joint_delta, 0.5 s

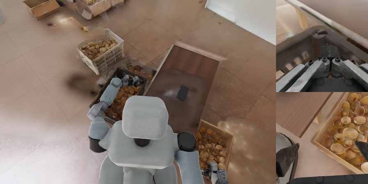R joints -165 85 82 117 34 11 -48, -34 -443 345, 58 12 -81, 18 -98 -1, 101. L joints 23 -70 8 -48 -16 3 50, 666 5 271, 39 -81 -44, -90 -43 0, 0. Camera -171 17 1520, 50 2 -86, 7 -100 1

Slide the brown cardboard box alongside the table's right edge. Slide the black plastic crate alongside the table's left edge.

R500500500500500500500501 L508491508478500502515500
